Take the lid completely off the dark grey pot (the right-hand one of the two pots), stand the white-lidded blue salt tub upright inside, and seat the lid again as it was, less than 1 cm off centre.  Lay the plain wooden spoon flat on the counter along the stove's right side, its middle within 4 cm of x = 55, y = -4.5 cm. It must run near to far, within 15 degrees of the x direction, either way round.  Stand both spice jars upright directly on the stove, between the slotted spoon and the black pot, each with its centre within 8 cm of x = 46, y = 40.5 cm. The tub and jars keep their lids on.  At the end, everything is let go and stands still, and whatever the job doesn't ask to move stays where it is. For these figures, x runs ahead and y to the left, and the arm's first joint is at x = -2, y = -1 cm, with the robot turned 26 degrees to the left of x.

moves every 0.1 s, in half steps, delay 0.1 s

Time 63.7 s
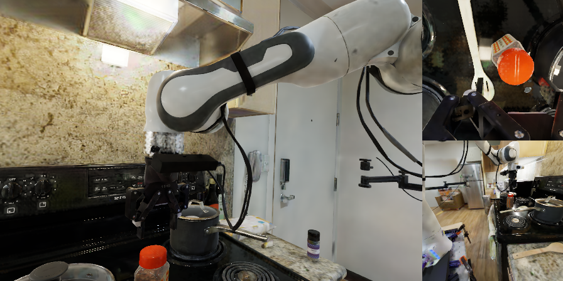C500 R471557372497600500426498433075e586466337

R680484596498506494500
R690496594498506494500
R689504590497506499500
R684512588
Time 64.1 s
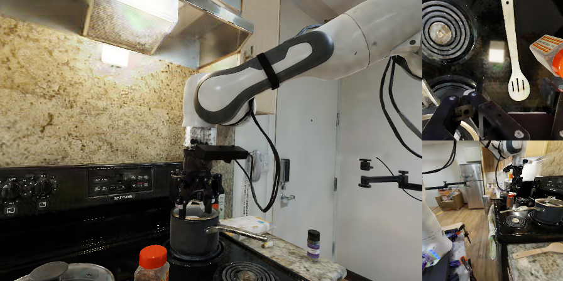C500 R492554388500600500423500437075e598459338

R681518587500504500500
R678522584500504500500
R676524584501504502500
R674526585503504501500
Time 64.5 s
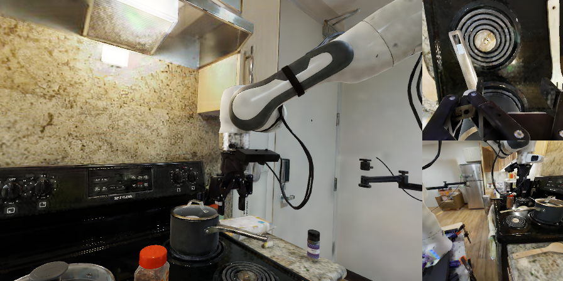C500 R516556404500600498420499440075e610455338

R673530588503504501500
R670532587
R668536585502502499500
R666538586502502499500
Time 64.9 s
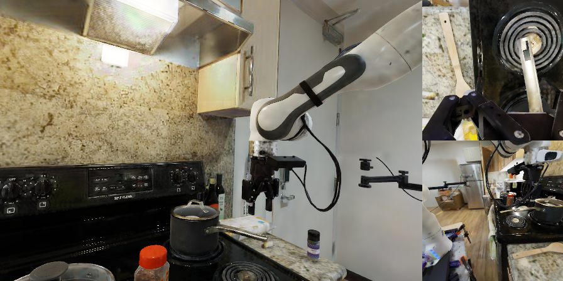C500 R540561420499600498418498443075e618453339

R662542587502504499500
R660544588
R658546587504502499500
R655552590501504497500
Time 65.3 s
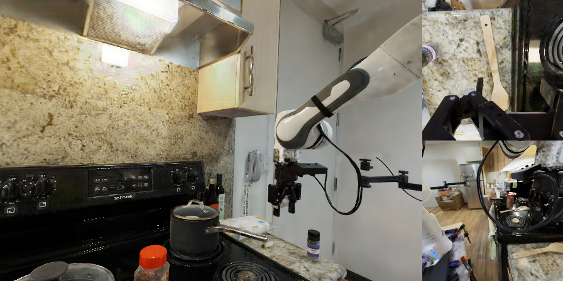C500 R561566433499600499416498445075e621453341

R645554587
R637556588501504497500
R617552581
R602544573501502497500
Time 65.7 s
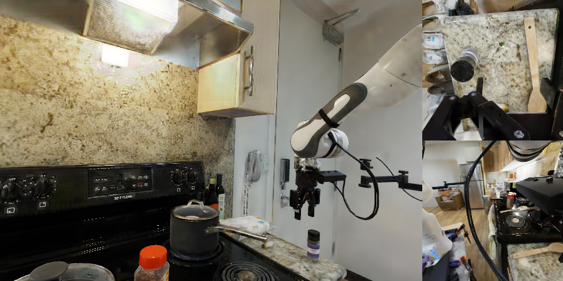C500 R586574447499600500415499448075e621454346

R576532562
R557524551
R534516534
R517508524
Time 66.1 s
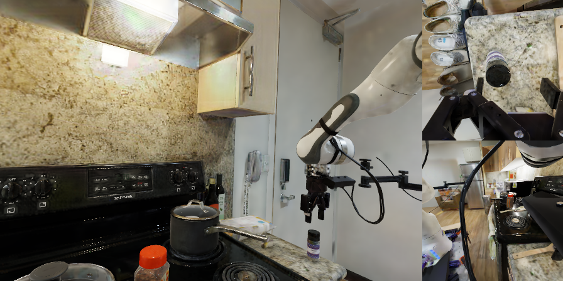C500 R598578455499600500414499449075e619456351

R507504514
R506502511
R505500509
R505502507
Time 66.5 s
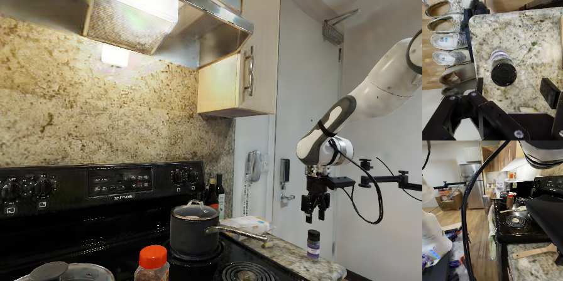C500 R599579456499600500414500449075e618457352

R505502507
R506502504
R503500503
hold
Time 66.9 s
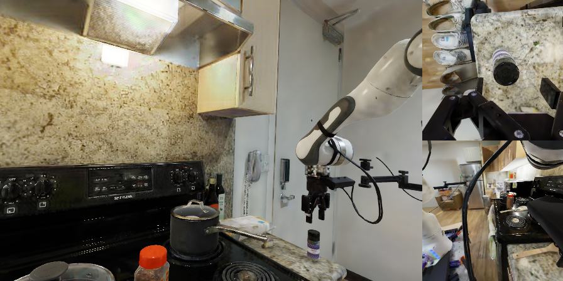C500 R600579457500600500414500449075e617457353

hold
R497500497
R499500496
R499500496
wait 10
R500518500
R500536504
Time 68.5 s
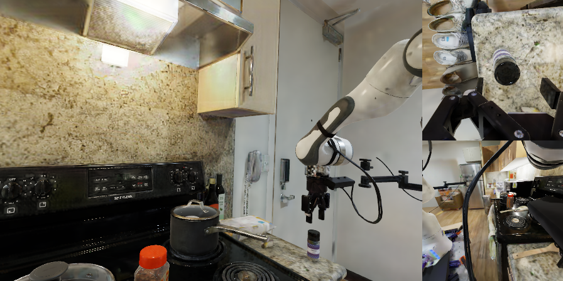C500 R600579457500600500414500448075e617458354

R500562506
R502582510
R502586512
R502584512
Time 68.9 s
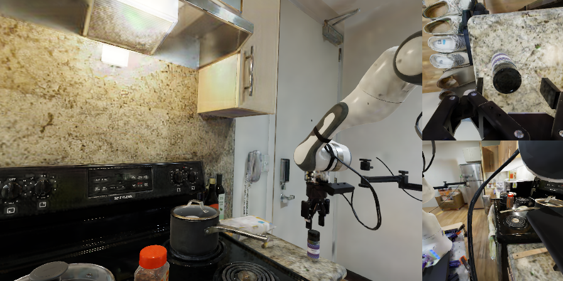C500 R600586457499600498414498449075e614459357

R500566511
R500548511
R502528510
R502514510
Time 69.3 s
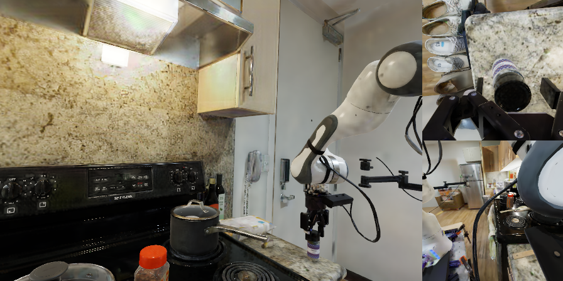C500 R600596457501600497414499449075e609463361

R502504510
R500502511
R499502509
R500502506
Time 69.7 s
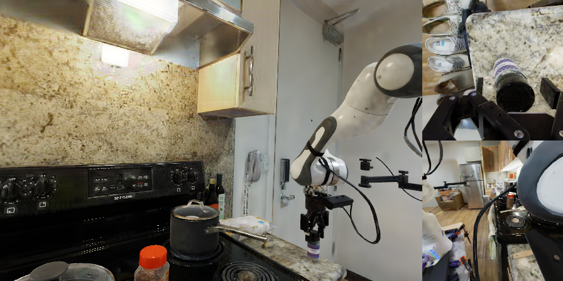C500 R600597458501600498414500449075e609463362

hold
hold
hold
R499498496
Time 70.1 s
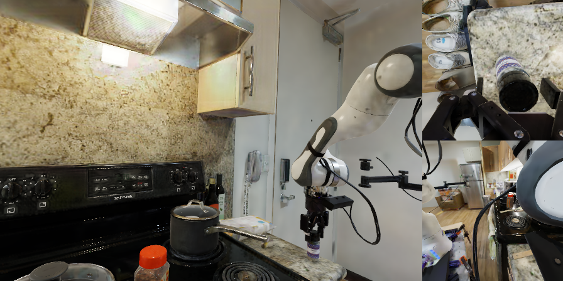C500 R600597459500600500414500449075e609464362

R499498496
hold
hold
R499496498
R499496498
R499496498
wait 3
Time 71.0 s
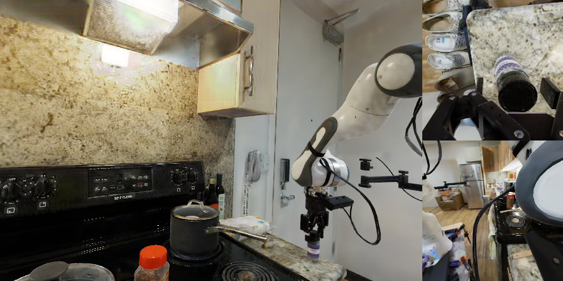C500 R600597458500600500414500448075e609463362

hold
hold
hold
R500500500499502498460
R500500500499502498460
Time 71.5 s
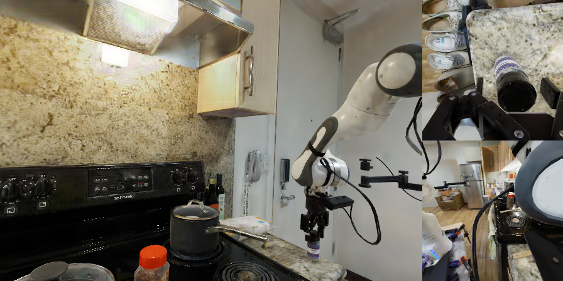C500 R600597458500600500414500448074e609463362

R500500500499502498460
R500500500499502498460
R500500500499502498460
R500500500499502498460
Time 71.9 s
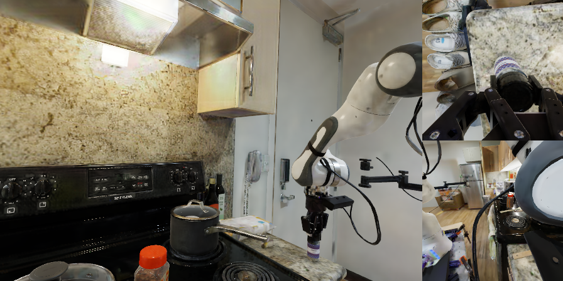C500 R600597458500600500414500448045e609463362

R500500500499502498460
R500500500499502498460
hold
hold
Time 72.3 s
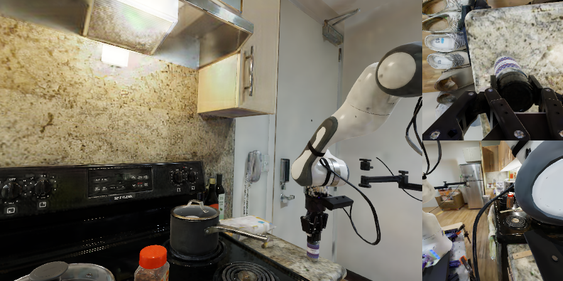C500 R599597458500600500414500449044e609463362

R505500502
R505502502
R502488499
R499474498
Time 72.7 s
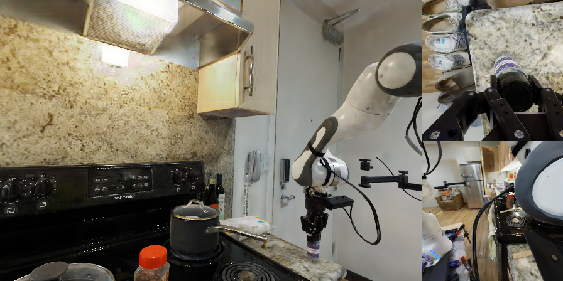C500 R600597458500600500414500449044e609463361

R485446478
R471418457
R446400416
R427396376500500506490
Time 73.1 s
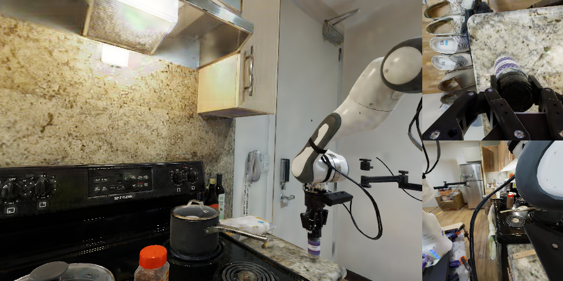C500 R599592456503600500414503449044e611461358

R411406345499500509490
R404418326499500509490
R400430321499498509490
R397438323500498506490
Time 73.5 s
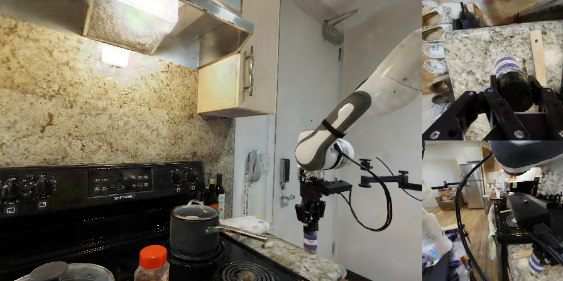C500 R586580438503600499414502450044e623454344

R394444328500498506490
R392448335
R391454342
R389458349
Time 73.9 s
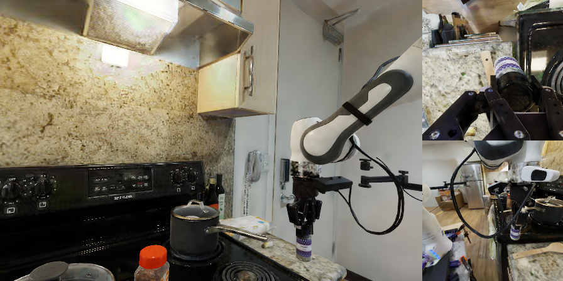C500 R569573413502600499414501449044e633451332

R381462356
R375466363
R364472369
R356476376
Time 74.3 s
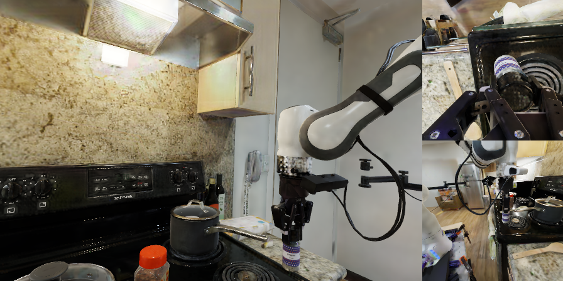C500 R551569392501600500414501448044e636451327

R347480386
R336486396
R329496405
R324506409
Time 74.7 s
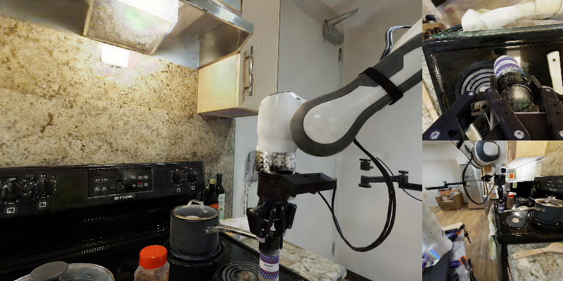C500 R531566374499600502414500448044e630451327

R327516419
R332524425495502498490
R347536437495502498490
R360544445495502498490
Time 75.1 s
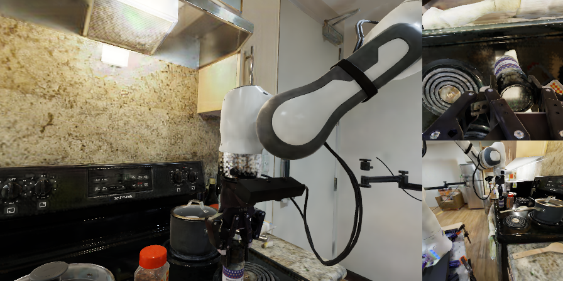C500 R509567361499600502414500449044e615453329

R384556457495502498490
R401564468
R427566480
R445564488
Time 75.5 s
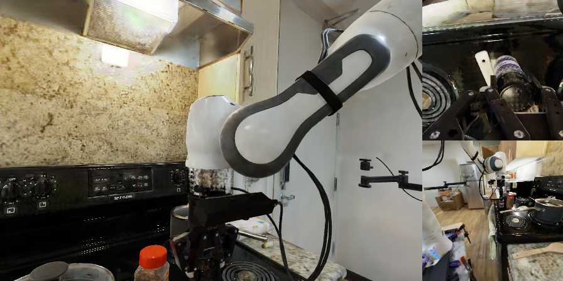C500 R496575355501600501414502449044e601457331

R459552494
R468540495
R473524495
R475510494
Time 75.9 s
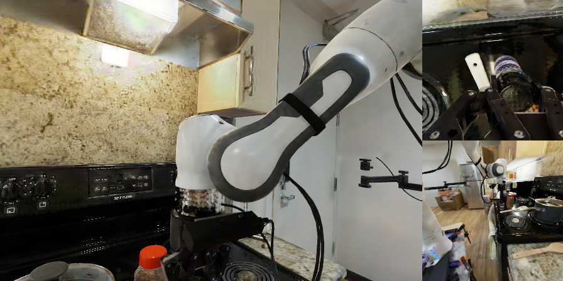C500 R493583355502600501414502450044e594460333

R475504494
R475502494
R476502494
R476502494
R479504495
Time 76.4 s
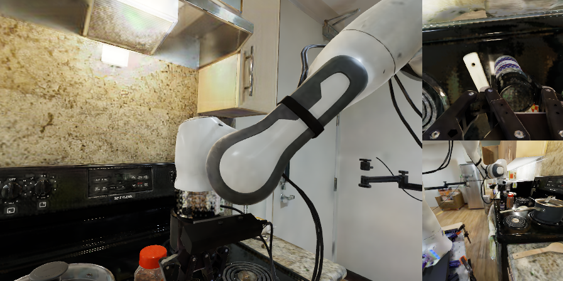C500 R492583355501600501414502450044e594460333

R486504497
R491504499
hold
hold
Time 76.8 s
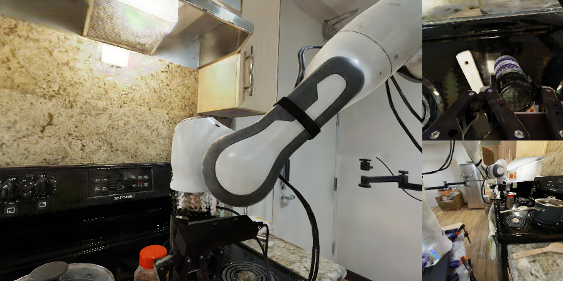C500 R490584354500600501414501449044e593461333

hold
hold
hold
hold
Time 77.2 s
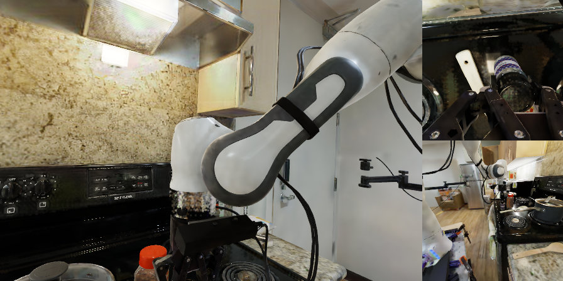C500 R489584354500600500414500450044e592461333

R504502499
R504502499
R504502499
R504502499
R504502499
R504502499
R504502499
R504502499
R504502499
R504502499
R504502499500498500540
R504502499500498500540
R504478499500498500540
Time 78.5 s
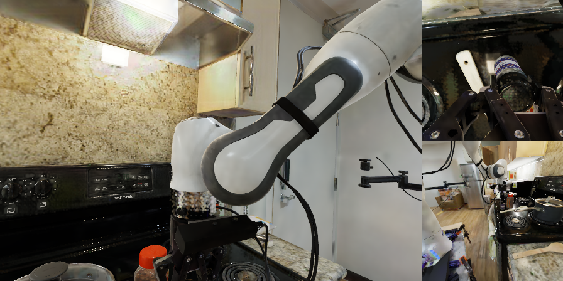C500 R490584354500600500414500450048e592461333

R500454500500498500535
R499404498501498502526
R505358496500498500516
R516332492500498500507
